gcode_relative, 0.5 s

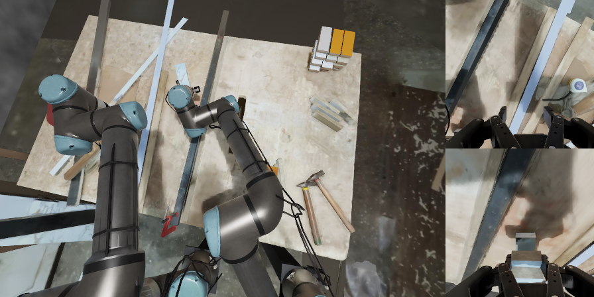R 779 399 95, 51 23 -83, -41 91 -1, 51. L 524 566 230, 3 1 -100, -42 91 0, 66. Camera 330 97 935, 22 10 -97, 14 -99 -7

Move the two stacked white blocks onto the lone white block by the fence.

T1 G91 G1 X5.4 Y3.7 Z-31.6 A0.0 B-0.1 C-0.1 S11.7
T2 G91 G1 X0.0 Y0.0 Z0.0 A0.0 B0.0 C0.0 S65.6
